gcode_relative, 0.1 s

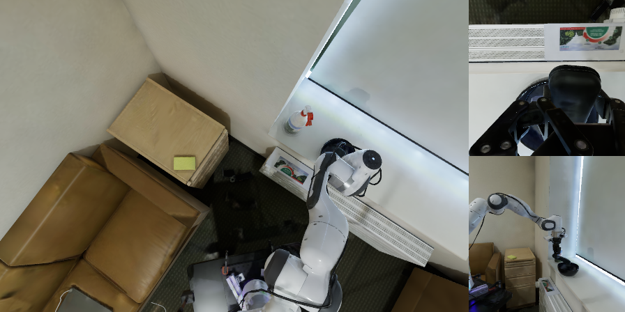R 521 -457 209, -1 1 -100, 73 68 0, 54. Camera 491 28 1373, 15 -4 -99, -19 -98 1

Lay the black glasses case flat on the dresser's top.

G91 G1 X2.2 Y8.8 Z0.2 A0.0 B-0.4 C1.0 S13.9
